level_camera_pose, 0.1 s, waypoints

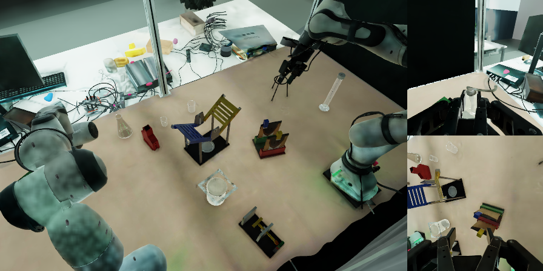R 364 777 888, -36 91 -21, 82 42 40, 61. L -755 896 601, -93 37 -1, -2 -2 100, 23. Camera 1154, 0 80 60, 100 0 0
R591694472464591479582542540061 L311724400407537499498498600023

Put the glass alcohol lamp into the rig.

R591694472463590478581543540062 L303712404410543501499496600000
